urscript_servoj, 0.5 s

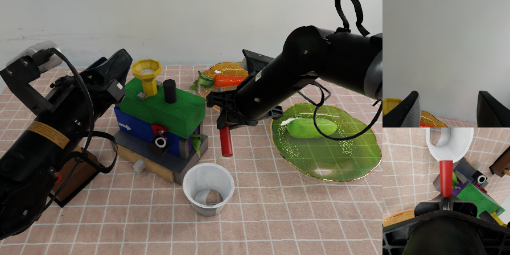R joints 26 105 -86 20 48 11, 391 -38 156, 30 43 -85, -16 90 40, 9. L joints -23 73 -33 0 -46 -32, 361 137 313, 90 -40 16, -43 -76 48, 42. Camera 13 19 529, 70 1 -71, -1 -100 -3
servoj([0.4591, 1.8302, -1.4991, 0.3460, 0.8311, 0.1980]) # right
rq_move(233) # right
servoj([-0.3957, 1.2786, -0.5842, 0.0049, -0.8082, -0.5534]) # left
rq_move(150) # left

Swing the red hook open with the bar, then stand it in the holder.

servoj([0.4898, 1.8562, -1.6536, 0.4740, 0.7994, 0.5598]) # right
rq_move(255) # right
servoj([-0.4004, 1.2870, -0.5921, 0.0081, -0.8261, -0.5592]) # left
